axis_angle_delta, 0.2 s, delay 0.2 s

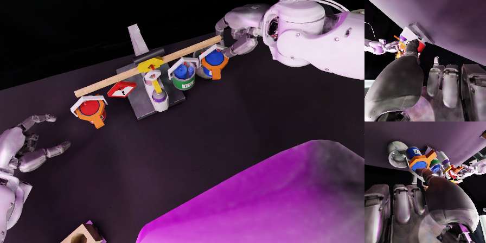R 548 -131 165, 1 34 -94, -99 11 3, 6, tips -36 -88 190, -35 -104 193, -24 -81 96, -2 -80 90, 17 -88 80. L 481 317 93, 22 -74 -63, 96 28 0, 65, tips -50 61 189, -50 143 195, -24 86 93, -4 87 86, 15 92 76. Camera 187 88 795, 31 -10 -94, -31 -95 0

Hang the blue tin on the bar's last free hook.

right position: 0.0 -0.1 0.0; rotation: 0.02 0.68 -0.73 0.8; gripper: 2.3; thumb: -0.1 0.2 0.1; index: 0.0 -0.1 0.1
left position: 0.0 0.0 0.0; rotation: 0.29 -0.81 -0.52 0.1; gripper: 6.7; thumb: 0.0 0.1 0.0; index: 0.0 0.0 0.0
